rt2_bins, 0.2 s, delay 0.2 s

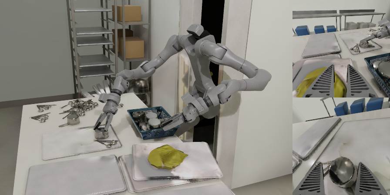R 692 124 58, 55 52 -66, 41 -85 -32, 106. L 409 450 176, 80 -26 -53, -31 -95 0, 39. Camera 969 1687 830, -32 -88 -34, -94 34 0

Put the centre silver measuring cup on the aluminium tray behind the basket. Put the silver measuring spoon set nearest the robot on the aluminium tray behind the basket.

0 129 127 128 128 128 128 24 128 128 128 128 128 128 168
